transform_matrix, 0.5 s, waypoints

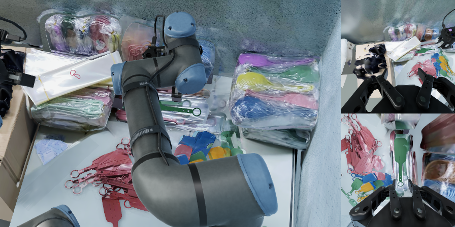R 589 -79 166, 0 0 -100, 99 12 0, 40. L 374 278 411, 47 -1 -88, 1 -100 2, 88. Camera -191 -268 1438, 48 13 -87, 26 -96 0
right matrix: -0.123 0.992 -0.002 0.589 0.992 0.123 -0.001 -0.079 -0.001 -0.002 -1.000 0.166; gripper: 0.040
left matrix: 0.882 0.010 0.471 0.374 0.019 -1.000 -0.013 0.278 0.471 0.021 -0.882 0.411; gripper: 0.088

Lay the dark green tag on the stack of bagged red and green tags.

done
